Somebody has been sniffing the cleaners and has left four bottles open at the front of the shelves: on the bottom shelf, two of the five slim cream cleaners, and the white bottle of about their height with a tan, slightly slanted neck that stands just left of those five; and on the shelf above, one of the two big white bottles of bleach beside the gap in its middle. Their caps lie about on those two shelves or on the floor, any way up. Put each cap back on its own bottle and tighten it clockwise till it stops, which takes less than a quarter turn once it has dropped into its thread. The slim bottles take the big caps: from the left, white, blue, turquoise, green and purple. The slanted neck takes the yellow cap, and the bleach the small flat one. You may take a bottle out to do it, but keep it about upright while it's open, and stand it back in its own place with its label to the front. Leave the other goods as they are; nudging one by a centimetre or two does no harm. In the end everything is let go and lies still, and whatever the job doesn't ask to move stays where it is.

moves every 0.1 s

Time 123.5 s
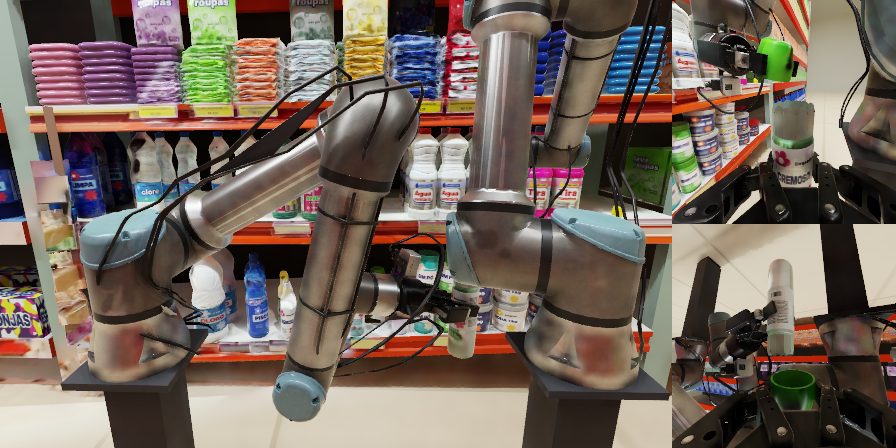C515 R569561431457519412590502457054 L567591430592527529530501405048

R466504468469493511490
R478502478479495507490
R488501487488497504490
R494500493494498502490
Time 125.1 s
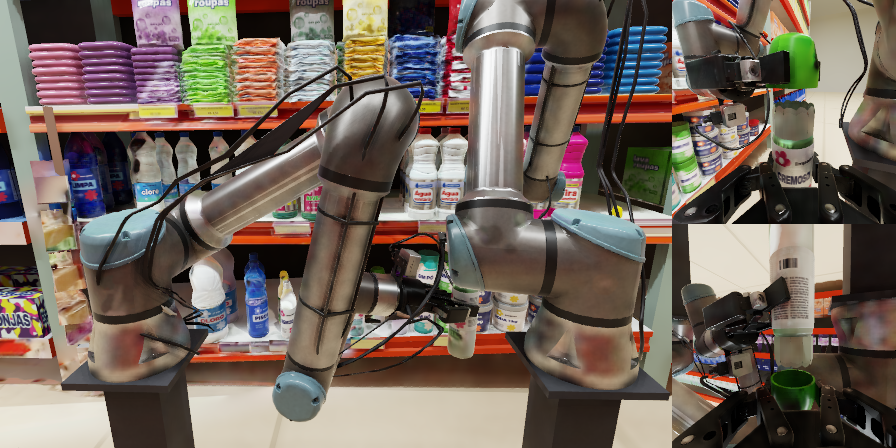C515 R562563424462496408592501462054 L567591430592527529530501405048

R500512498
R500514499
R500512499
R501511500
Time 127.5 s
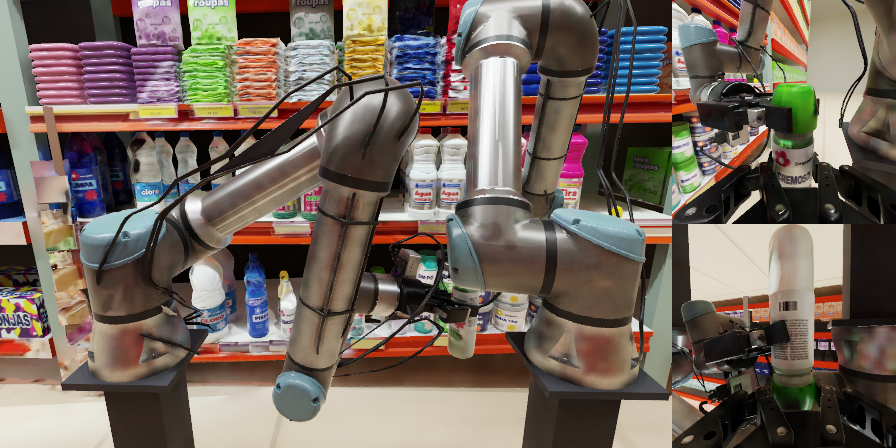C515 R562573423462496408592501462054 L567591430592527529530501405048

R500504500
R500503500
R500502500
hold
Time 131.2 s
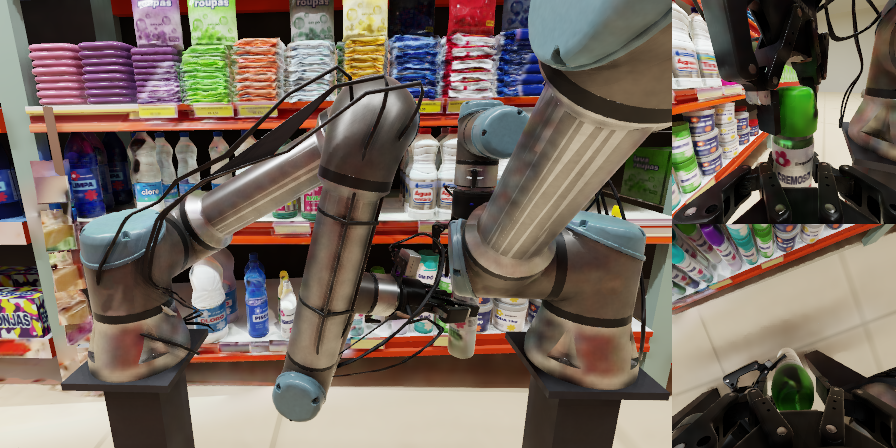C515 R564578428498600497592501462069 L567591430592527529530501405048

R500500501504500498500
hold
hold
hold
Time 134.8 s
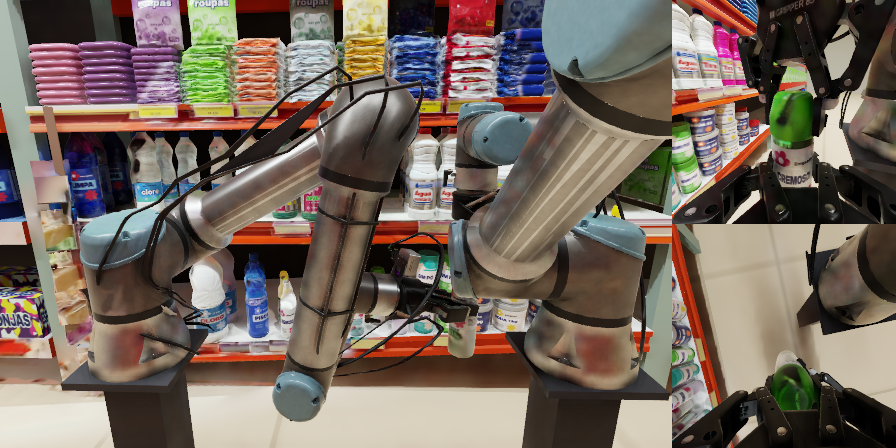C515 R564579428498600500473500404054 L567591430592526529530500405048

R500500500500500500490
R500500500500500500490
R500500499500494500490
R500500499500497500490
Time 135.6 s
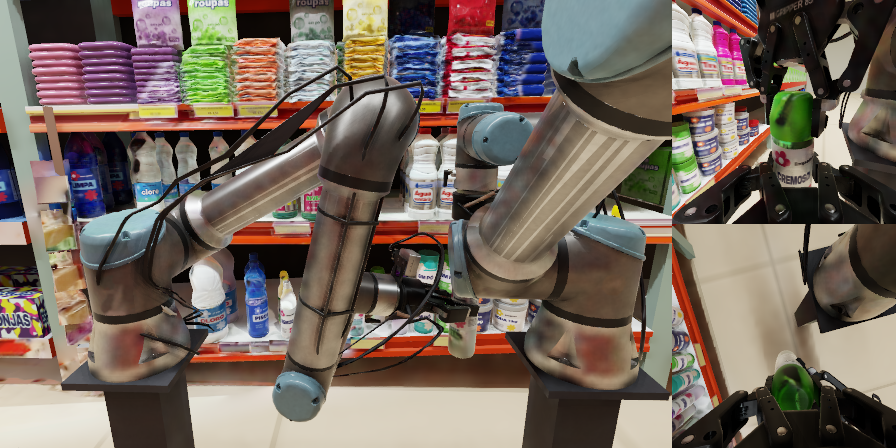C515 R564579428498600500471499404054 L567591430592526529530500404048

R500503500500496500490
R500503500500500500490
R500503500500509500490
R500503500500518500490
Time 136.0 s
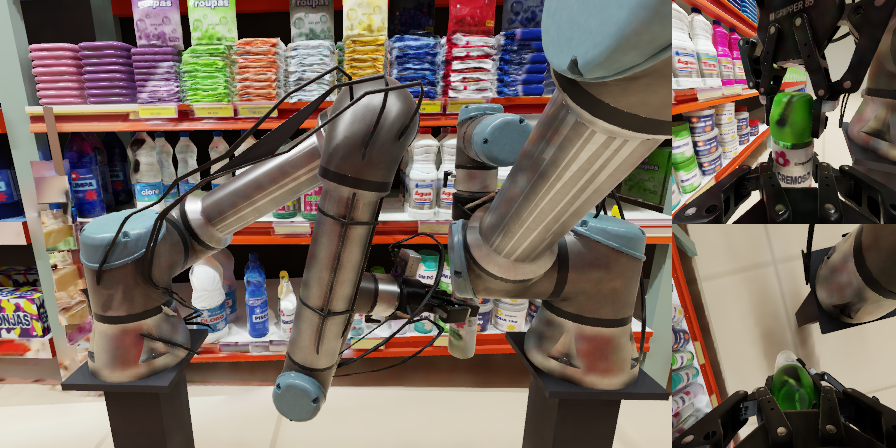C515 R564580428498600500472499404054 L567592430592527529530501404048

R500503500500525500490
R500502500500530500490
R500502501500532500490
R500501501500533500490
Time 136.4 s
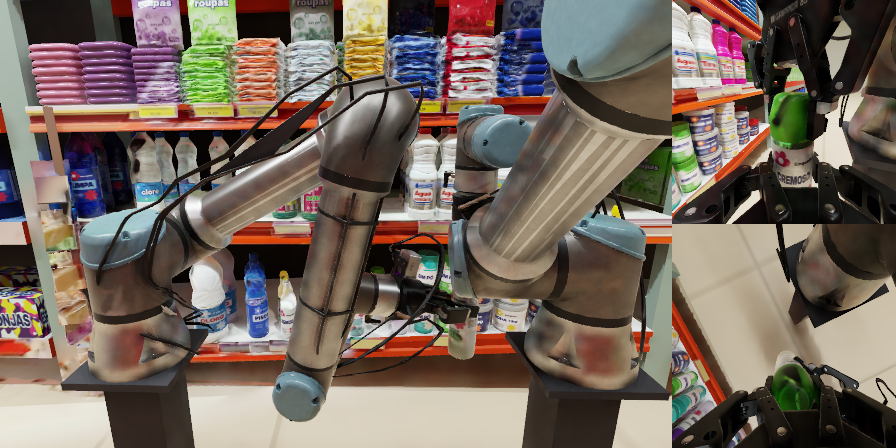C515 R564580428498600500450499413054 L567592430592527529530501405048

R500501501500534500490
R500501500500534500490
R500501500500534500490
R500501500500534500490
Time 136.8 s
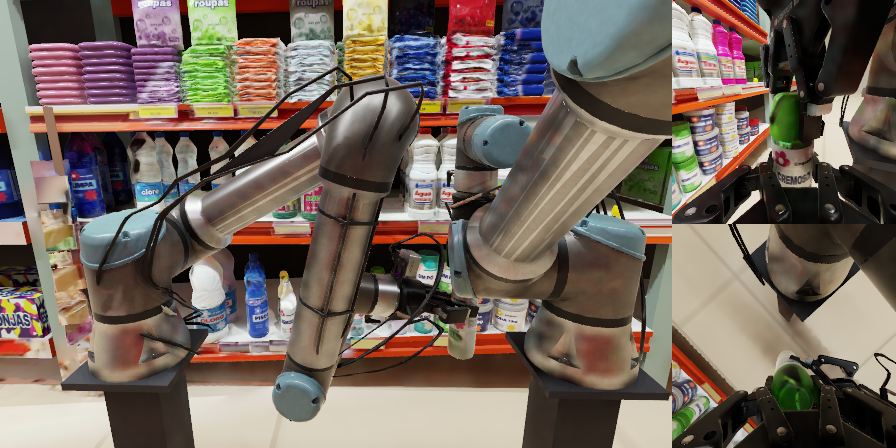C515 R564580428498600500428499431054 L567592430592527529530501405048

R500500500500534500490
R501500500500534500490
R501500500500534500490 L500498500
R501500500500534500490 L500498500
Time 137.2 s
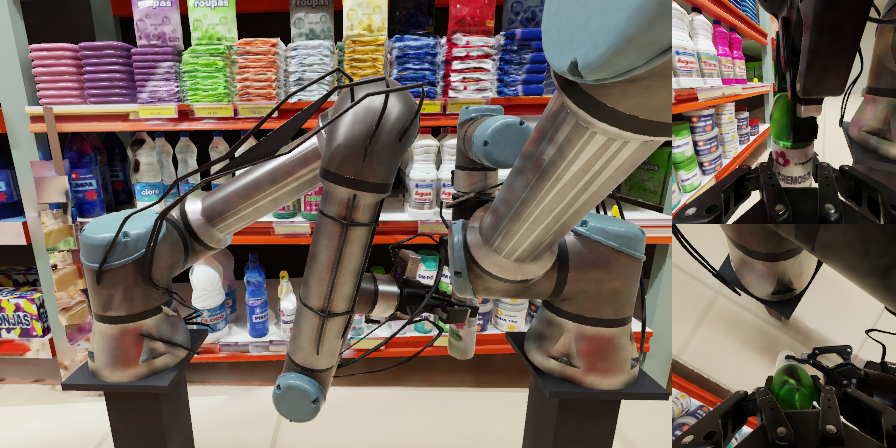C515 R564580428498600501411499454054 L567592430592527529530501405048

R501500501500530500490
R501501501500526500490
R501501501500522500490
R501501501500520500490
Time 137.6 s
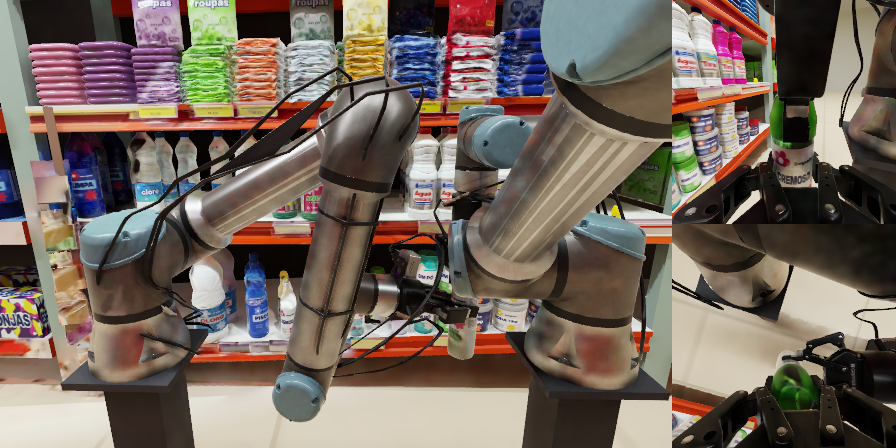C515 R564580428498600501403499475054 L567592430592527529530501405048

R501502501500518500490
R501501500500518500490
R500500500500500500490
R500500500500500500490
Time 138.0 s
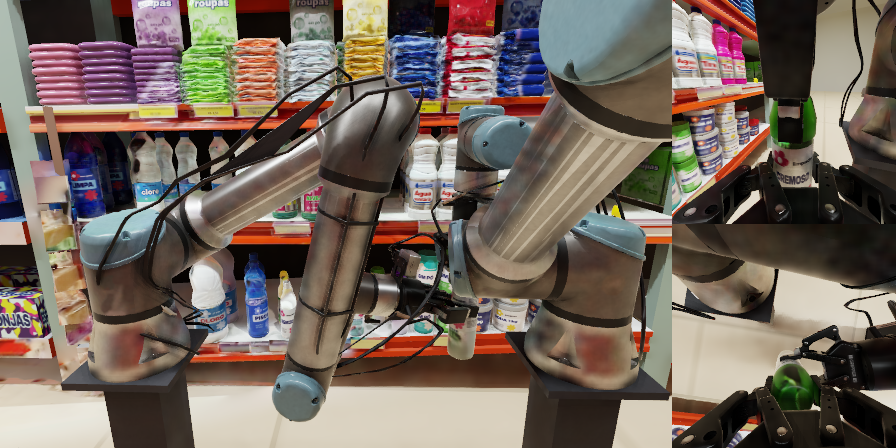C515 R564580428498600501401498486054 L567592430592527529530501405048

R500499500500497500490
R500498500
R500497500
R500497500
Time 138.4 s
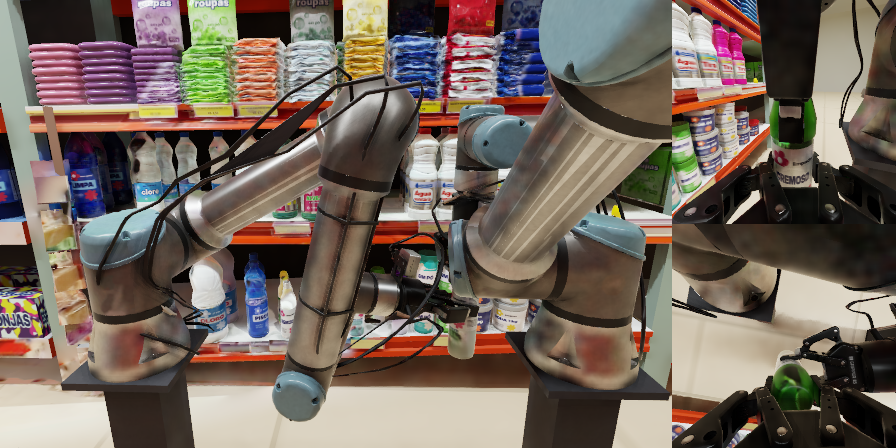C515 R564580428498600501401498484054 L567591430592527529530501404048

R500496500
R500497500
R500497501
R500497501
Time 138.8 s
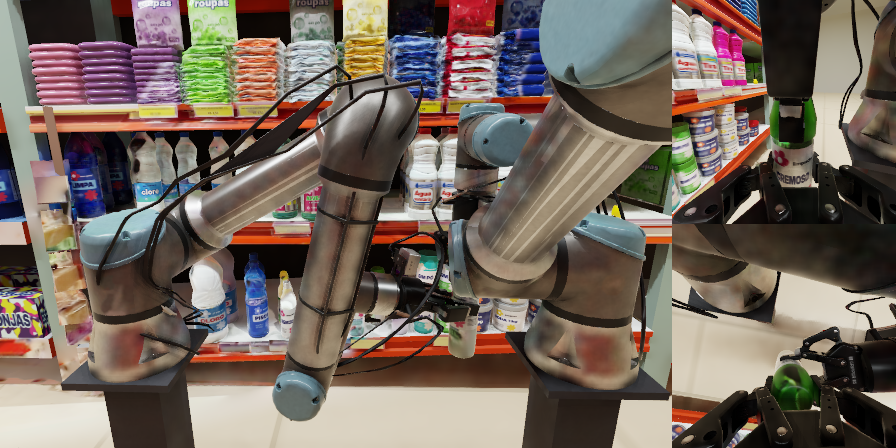C515 R564579428498600501401498484054 L567591430592526529530500404048

R500497501 L500502500
R500500500 L500502500
L500503500
L500503500
L500503501
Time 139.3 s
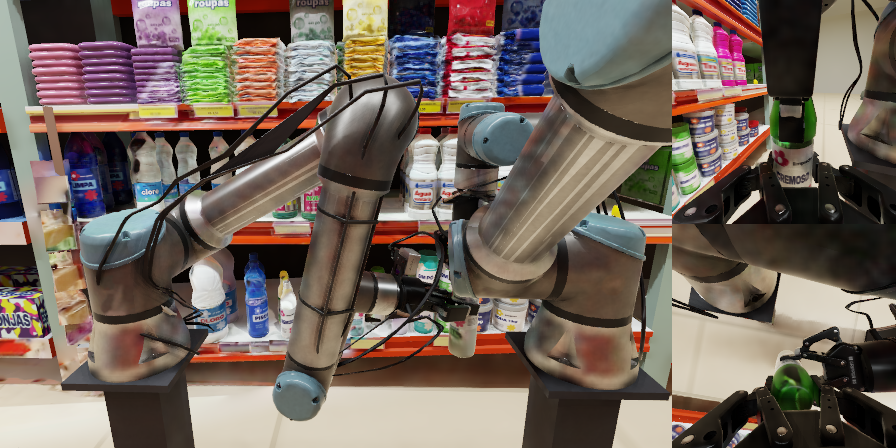C515 R564579428498600501401498484054 L567591430592526529530500404048

R500500500500500500523 L500503501
R500500500500500500523 L500503501
R500500500500500500523 L500503500
R500500500500500500523 L500503500
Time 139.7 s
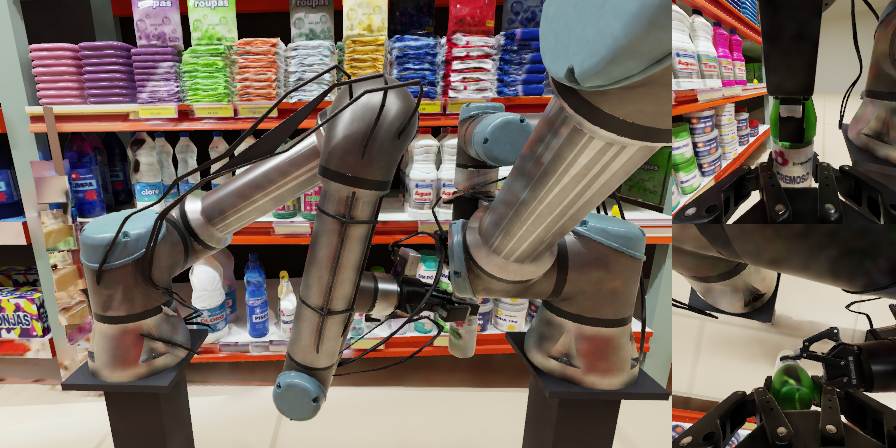C515 R564579428498600501401498484065 L567591430592526529530500404048

R500480500500500500520 L500503500
R500460500 L500502500
R500440501
R500428501
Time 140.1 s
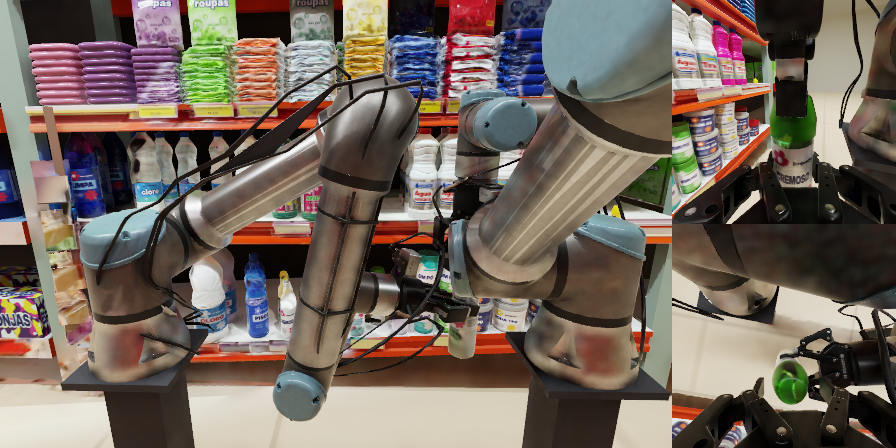C515 R564572428498600501401498484077 L567591430592526529530501405048

R500426500
R500428500
R500446500
R500464500
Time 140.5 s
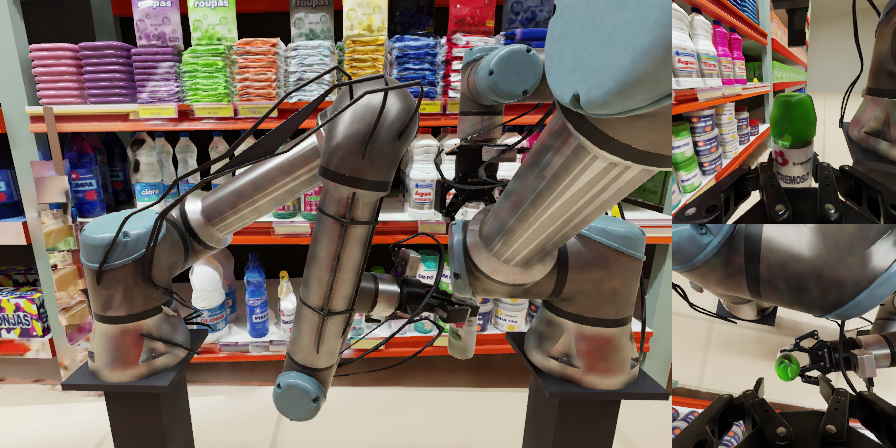C515 R564555428498600501401498484077 L567591430592527529530501405048

R500479500
R500489500
R500494500
R500497501
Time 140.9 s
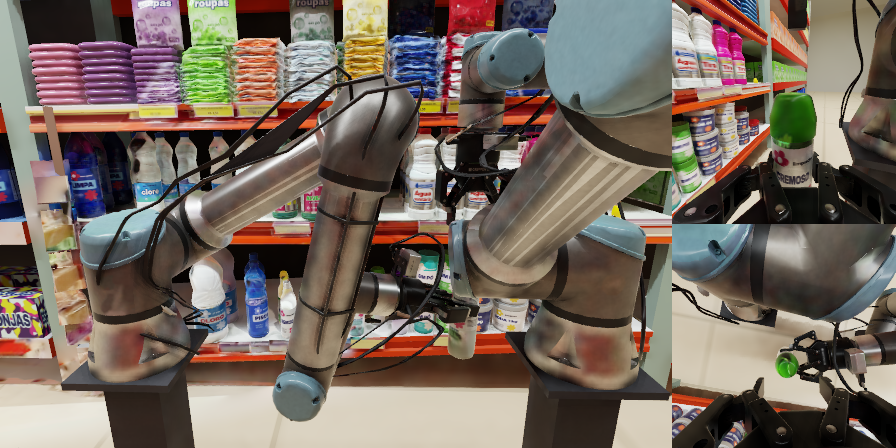C515 R564552428498600501401498484077 L567591430592527529530501405048

R501498501
hold
hold
hold
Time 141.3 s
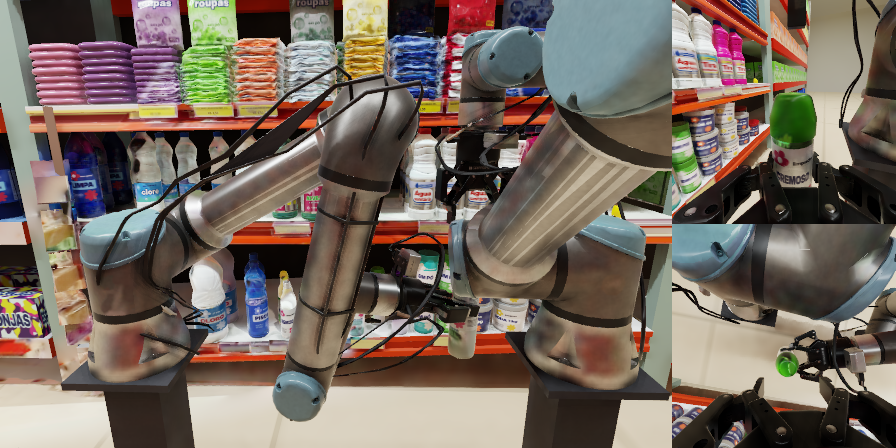C515 R564551428498600501401498484077 L567591430592527529530501405048

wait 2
L500504508500497500490
L501516530498489502490
L499533564496477504490
L492552602494463506490
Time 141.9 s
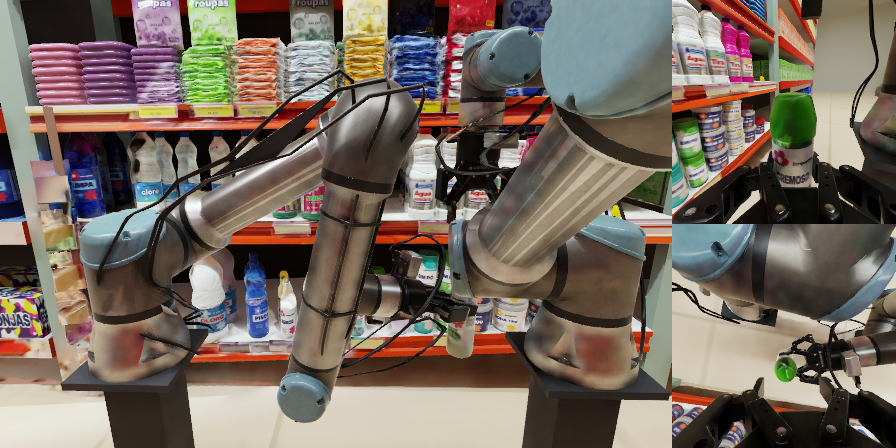C515 R564551428498600501401498484077 L567594436589528536537500407048

L479566636493450506490
L479554614495458505490
L464557630496451504490
L470541595498464503490
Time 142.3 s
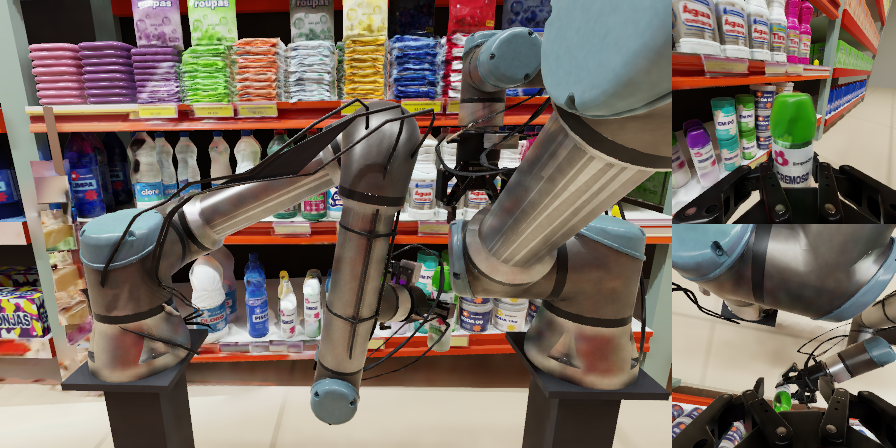C515 R564551428498600501401498484077 L563608465569534564569498428048

L454544611500457502490
L439544621503451501490
L447535599503460501490
L436532602506456500490
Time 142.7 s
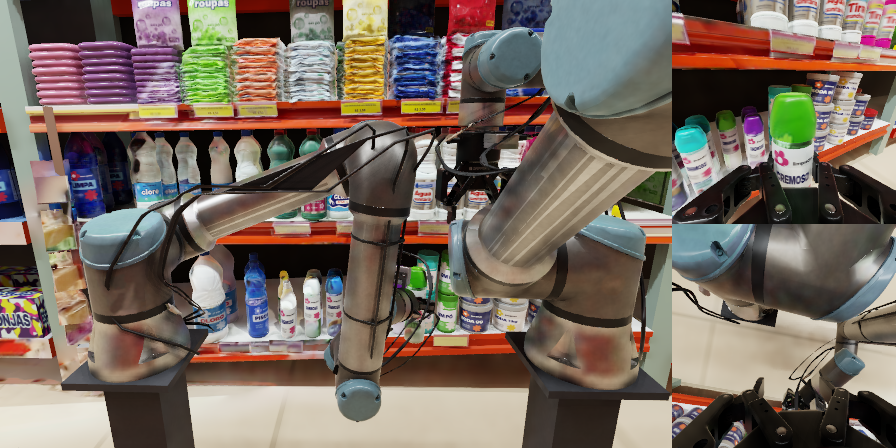C515 R564551428498600501401498484077 L551618492541534585590499457048

L432526595508458500490
L433521586510461500490
L443516569509468500490
L459510546507479500490
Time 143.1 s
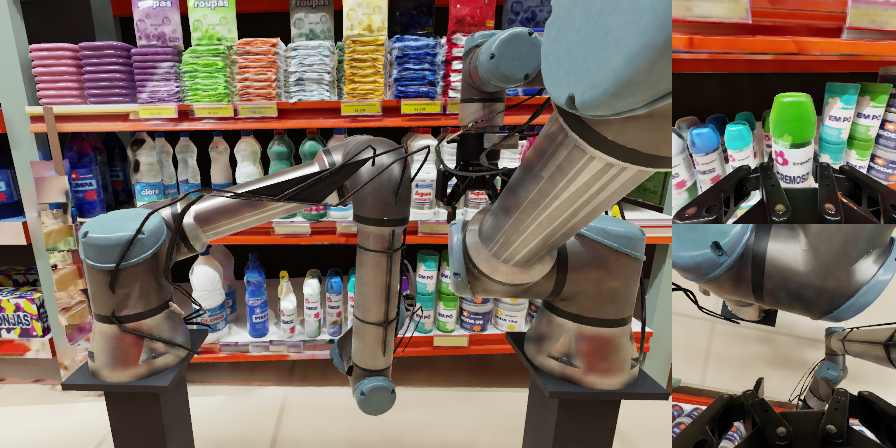C515 R564551428498600501401498484077 L537624512512528595599500487048

L475506527504487500490
L486504514502493500490
L493502507501497500490
L496502504
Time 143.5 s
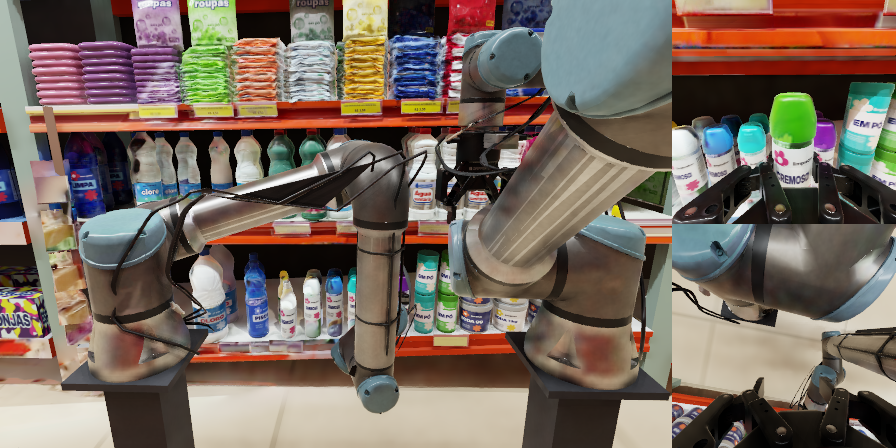C515 R564551428498600501401498484077 L532624517505526597600500495048

L497501502
L498501501
hold
hold
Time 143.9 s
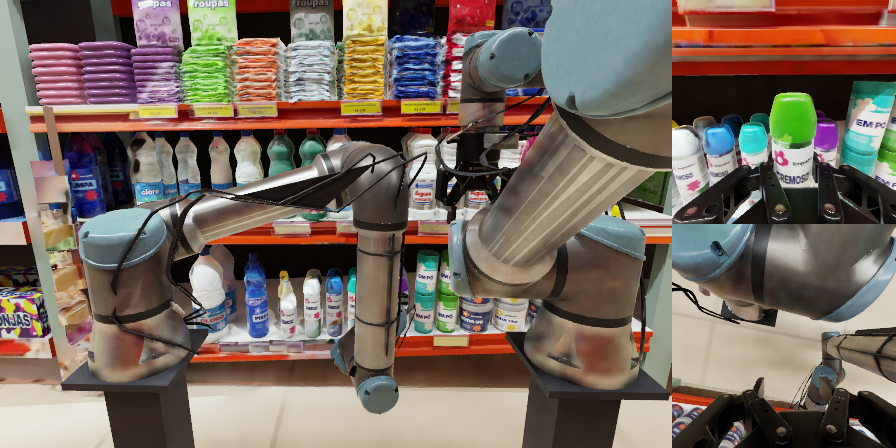C515 R564551428498600501401498484077 L532625517504525597600501495048

hold
L502505505
L504517519499500500490
L505532537
L505544553
L503548561
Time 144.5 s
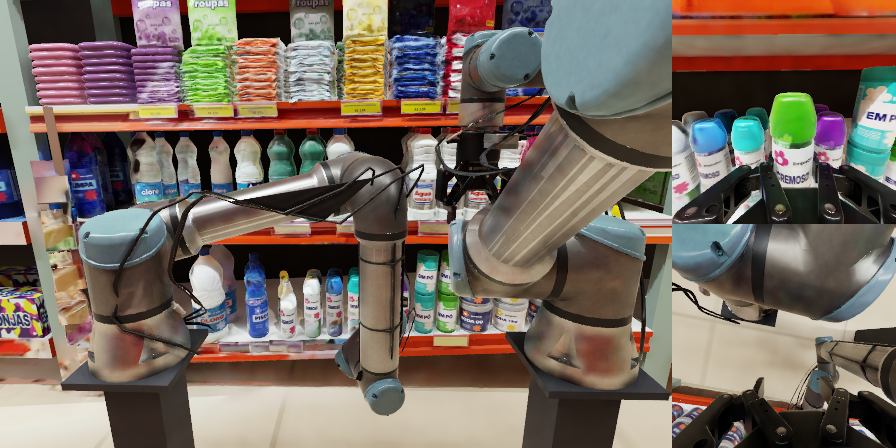C515 R564551428498600501401498484077 L533631525504526596600501496048

L501541555
L500529540
L499518525
L500509513
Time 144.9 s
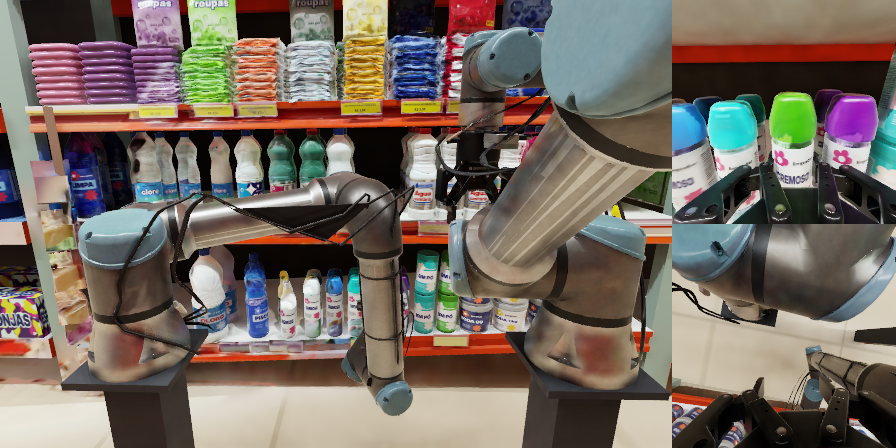C515 R564551428498600501401498484077 L533639536504526596600501496048

L500505506
L501502503
hold
hold
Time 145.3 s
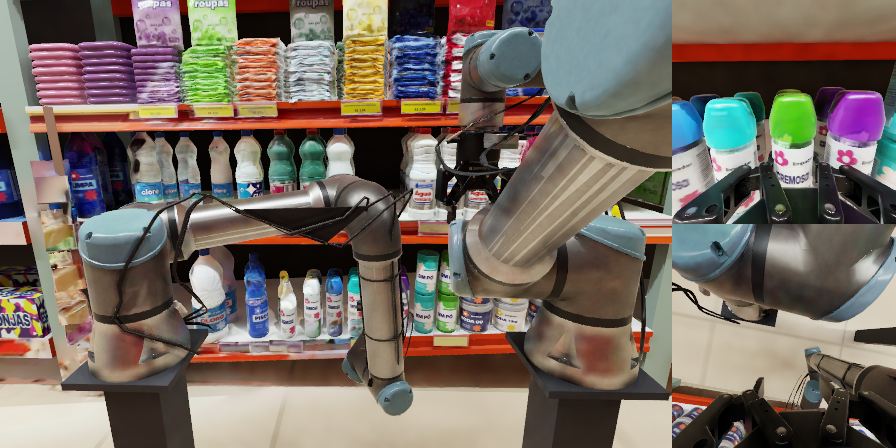C515 R564551428498600501401498484077 L533640537504526596600501496048

hold
R500500500500500500474 L500500499500500501514
R500500500500500500474 L500500499500500501513
R500500500500500500474 L500500499500500501513
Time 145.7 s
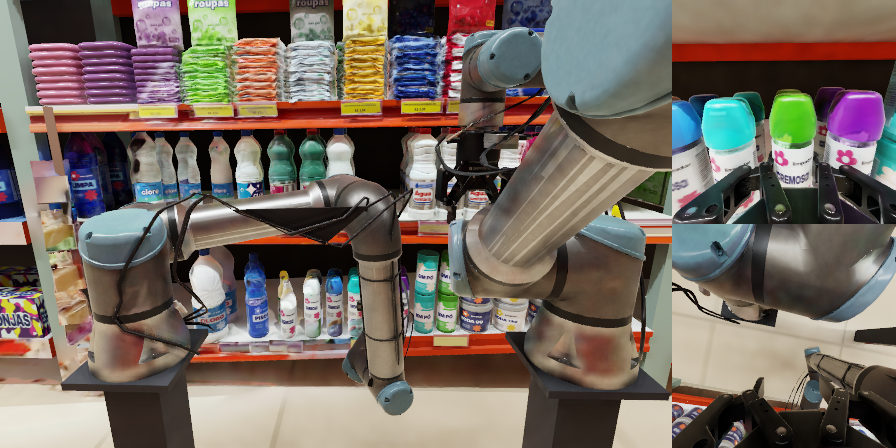C515 R564551428498600501401498484070 L533640537504526596600501495048

L500500499500500501513
R500500500500500500487 L500500499500500501512
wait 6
R503498509
R515494534502503500500
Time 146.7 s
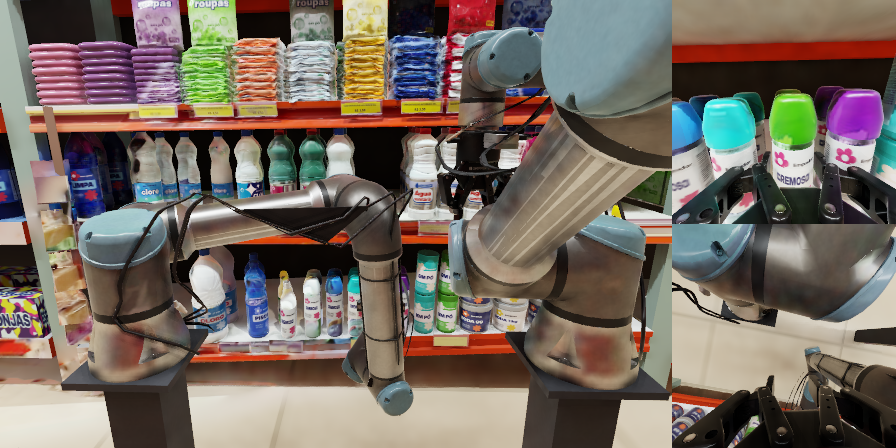C515 R564551429498600501401498484050 L533640537504526596600502495061

R537489570505506500500
R569486607508509499500
R563488594507508499500
R596491611509510497500
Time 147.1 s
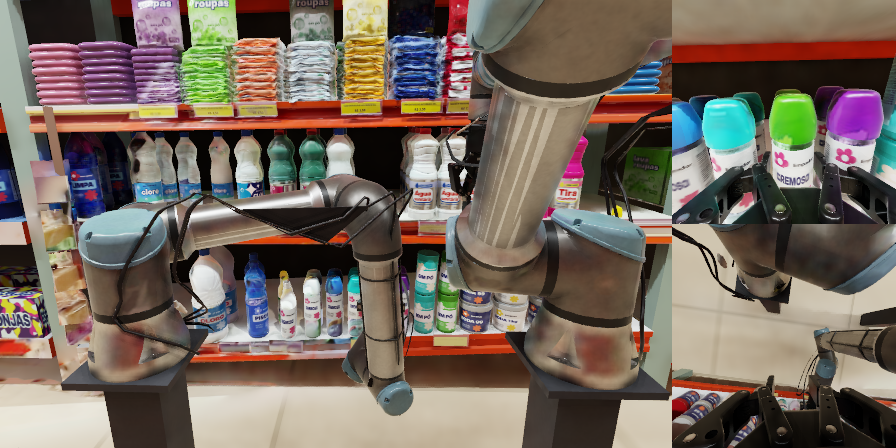C515 R576548449499600506401499490050 L533640537504526596600502495061

R577495582507508498500
R612499593508509496500
R590501568506507497500
R623507573507509495500
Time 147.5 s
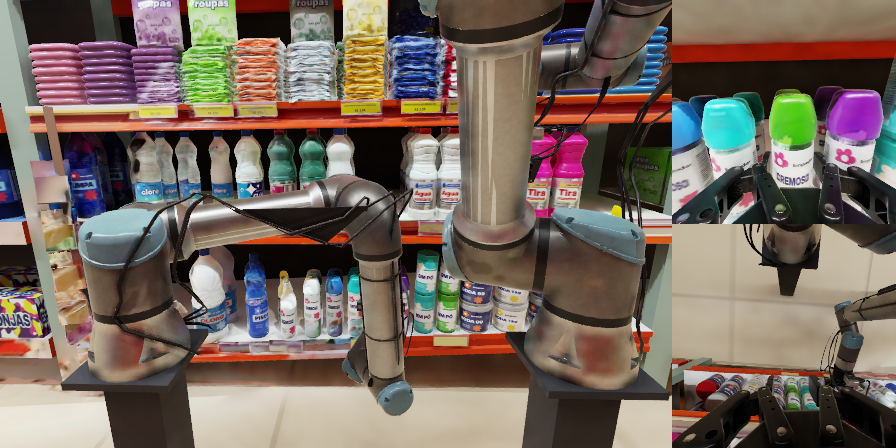C515 R598547470502599512400502497050 L533640537504526596600502495061

R597507552505507496500
R621512551505508495500
R627515542505508494500
R602513530504506495500
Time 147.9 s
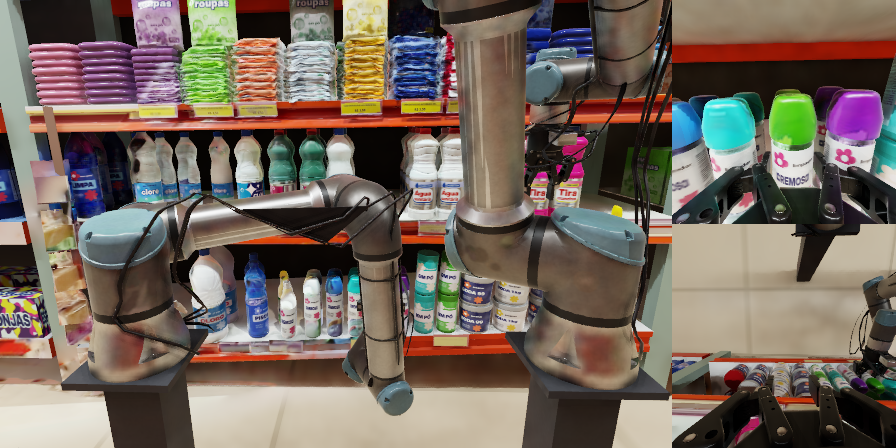C515 R625550483507598516400506504050 L533640537504526596600502495061

R586512521503505496500
R555509511502503497500
R534506506
R518503503
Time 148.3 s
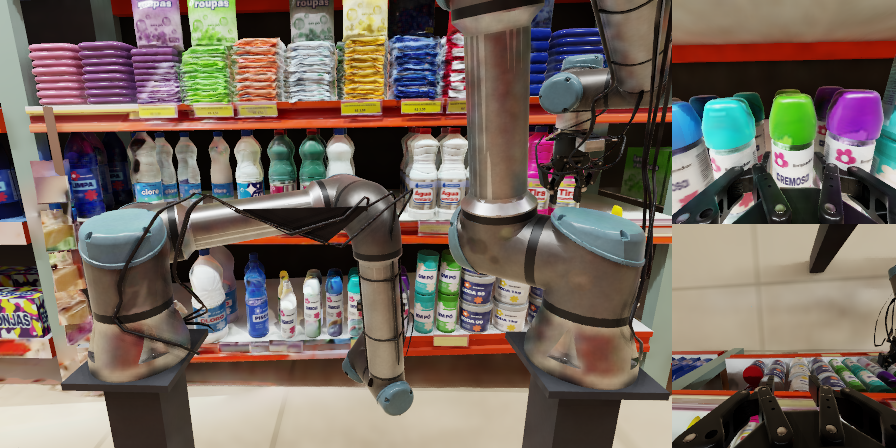C515 R641552486510598518401509507050 L533640537504526596600502495061

R509502502
R504501501
R502500500
hold
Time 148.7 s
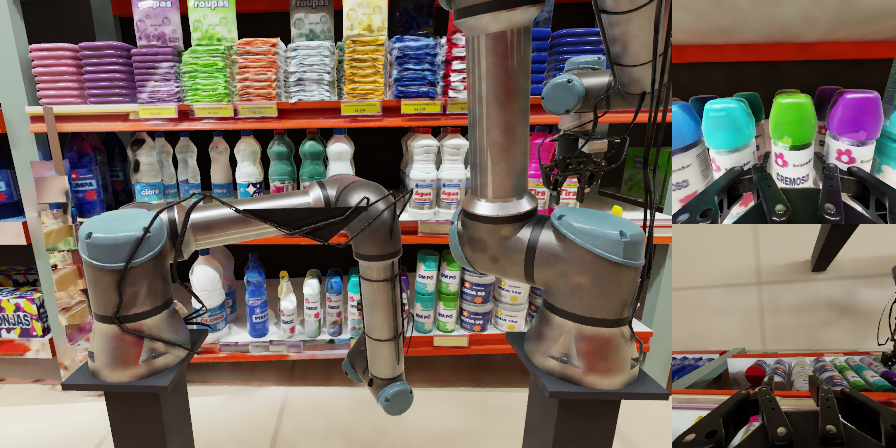C515 R643553486511598518401510507050 L533640537504526596600502495061

hold
R510499509503502501500
R538497531510504502500
R578495556519507504500
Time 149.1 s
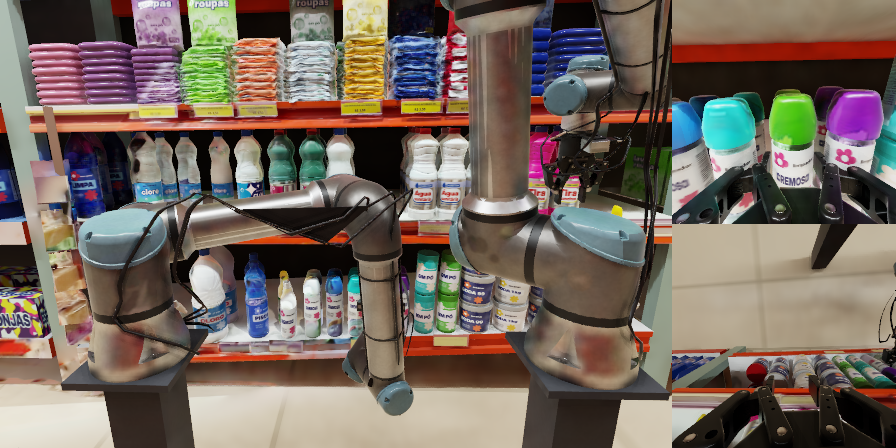C515 R646552489510597521401509509050 L533640537504526596600502495061

R621493575528509504500
R606494563525508503500
R627495560528508502500
R594497540521506501500
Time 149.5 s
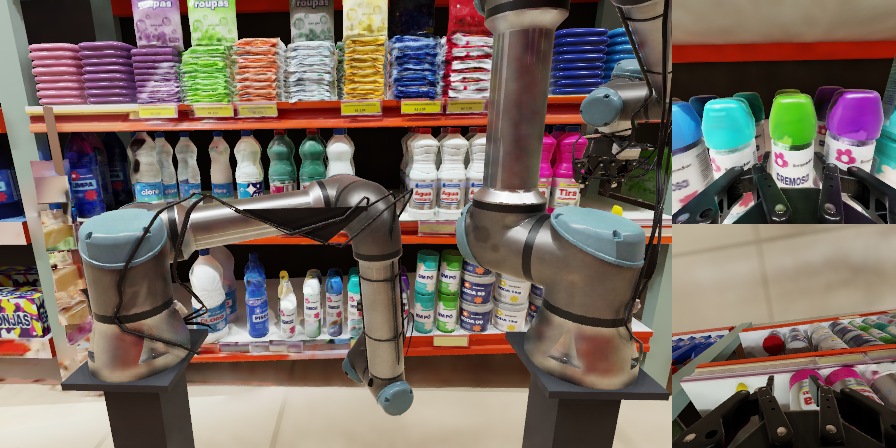C515 R673551505510591540402503517050 L533640537504526596600502495061

R602498534522505500500
R588499524518504499500
R566499516513503499500
R543500509508502499500
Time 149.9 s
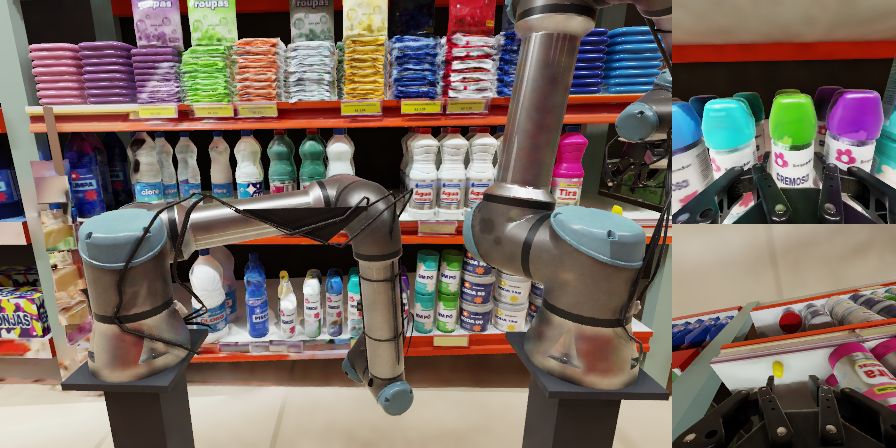C515 R694550512512584553402500521050 L533640537504526596600502495061

R523500505505501500500
R511500502
R504500501
hold
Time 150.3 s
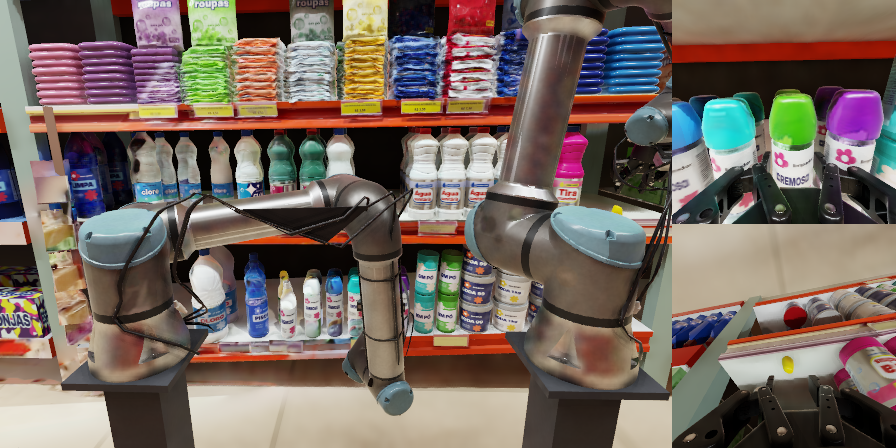C515 R698550513512582556402500522050 L533640537504526596600502495061

hold
hold
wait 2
R503518512
R508551534
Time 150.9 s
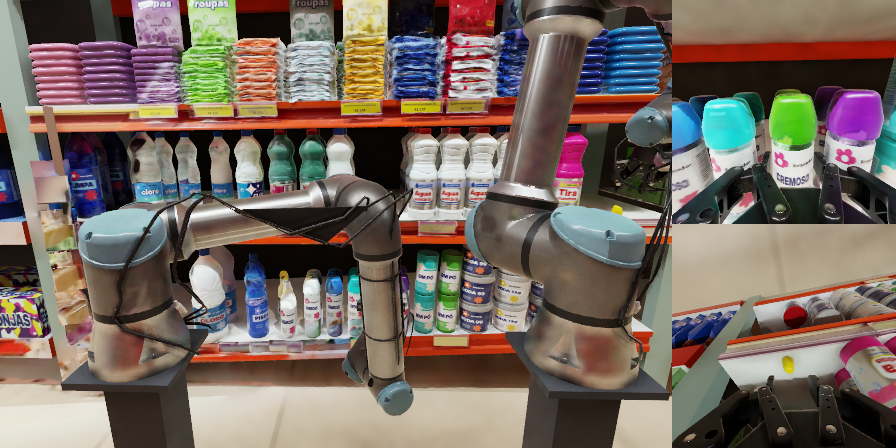C515 R699551513512582556402500522050 L533640537504526596600502495061

R509569545
R508561540
R504544529
R502526516
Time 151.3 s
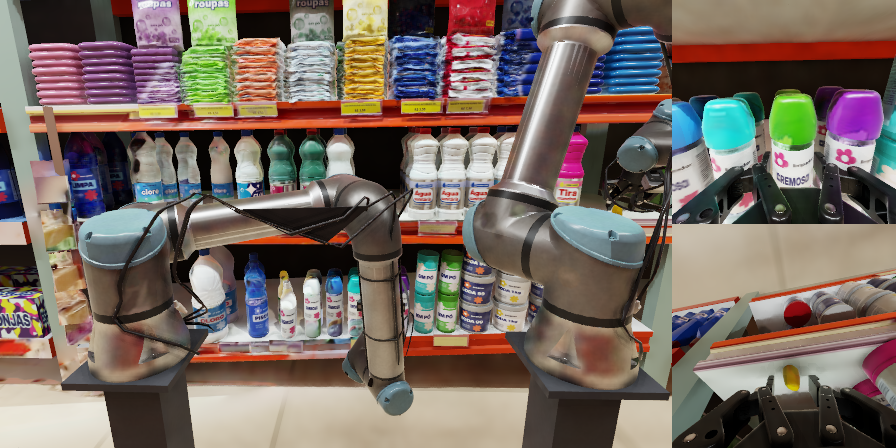C515 R701565522512582556402499522050 L533640537504526596600502495061

R500513508
R500506504
R500503502
hold
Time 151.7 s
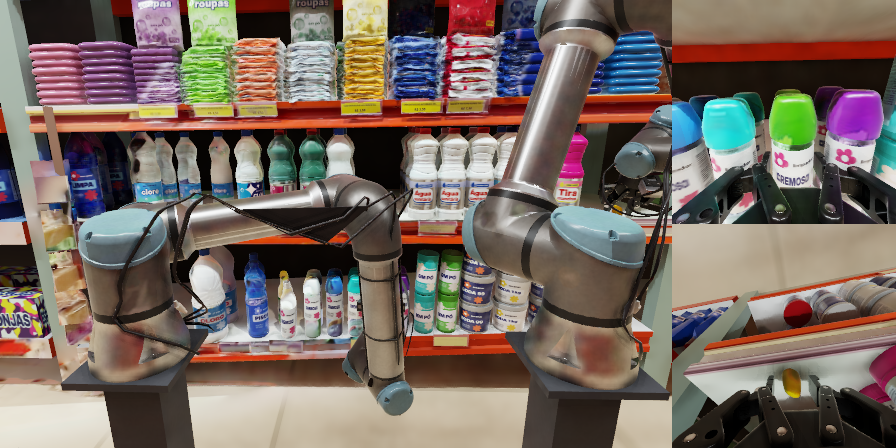C515 R701568524512582556402500522050 L533640537504526596600502495061

hold
hold
hold
hold
R500499500500500500460
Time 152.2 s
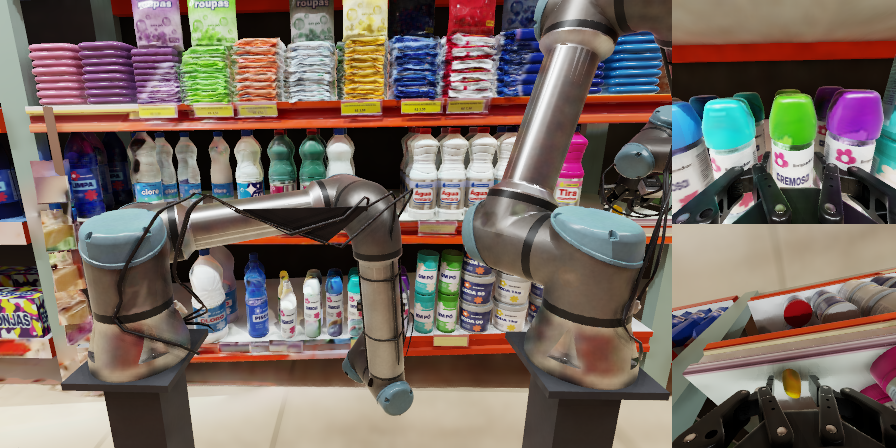C515 R701568524512582556402500522050 L533640537504526596600502495061

R500499500500500500460
R500499500500500500460
hold
R500498500500500500464
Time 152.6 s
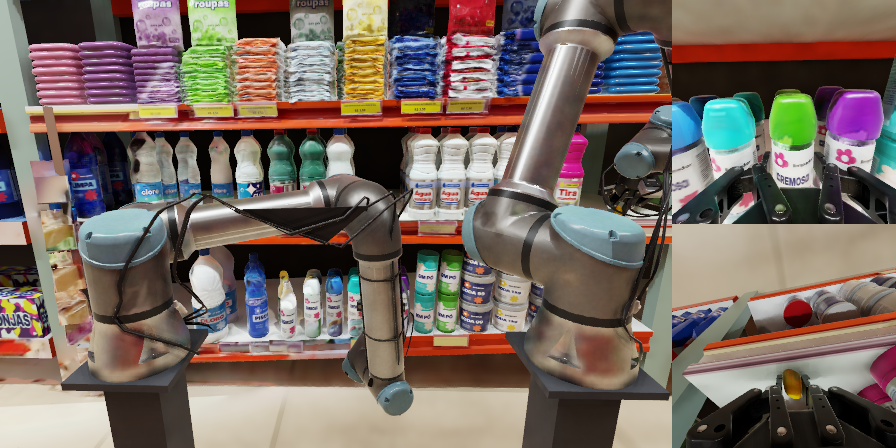C515 R701568524512582556402500522028 L533640537504526596600502495061

R500499500500500500473
R500489500500500500473
R500480500500500500473
R500481500
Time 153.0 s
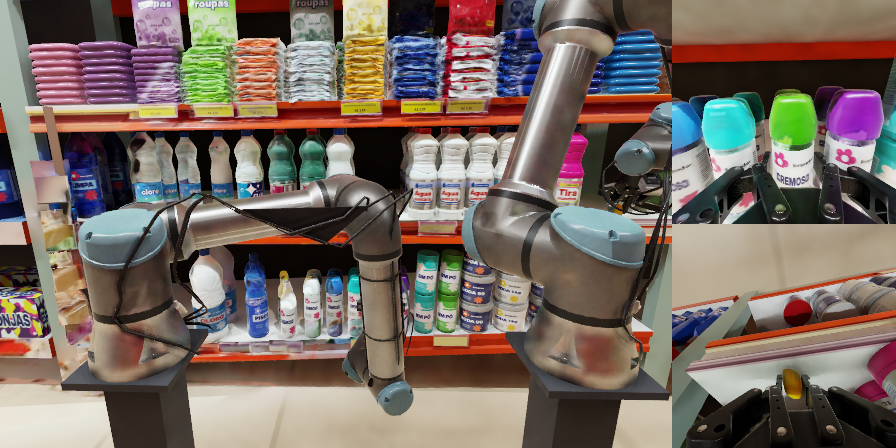C515 R701566524512582556402500522028 L533640537504526596600502495061

R500485500
R500491500
R500496500
hold
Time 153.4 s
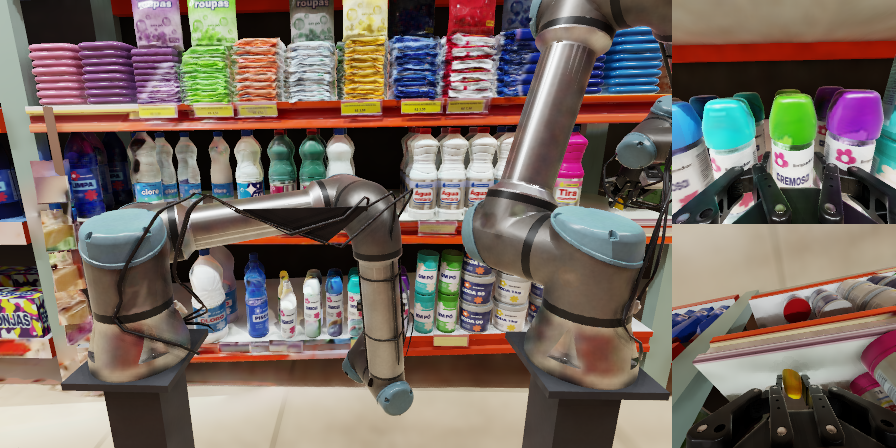C515 R701562524512582556402500522028 L533640537504526596600502495061

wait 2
R500502500
R500502500
R500502500
R500502500
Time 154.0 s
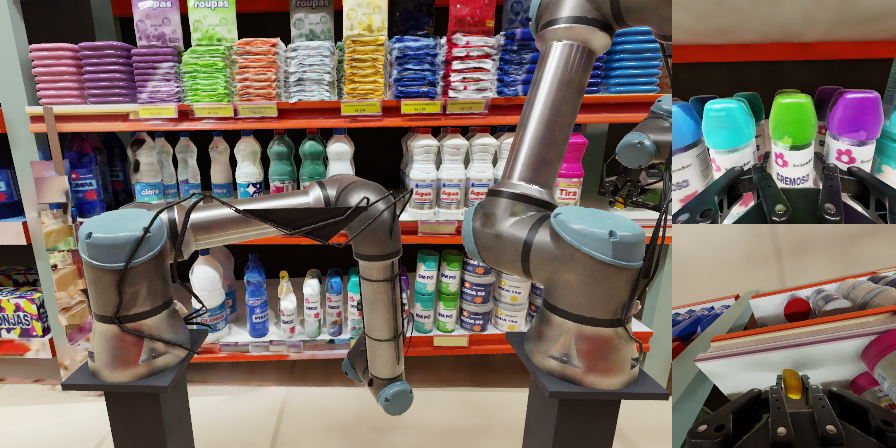C515 R701562524512582556402500522028 L533640537504526596600502495061

R500502499
R499502499
hold
hold
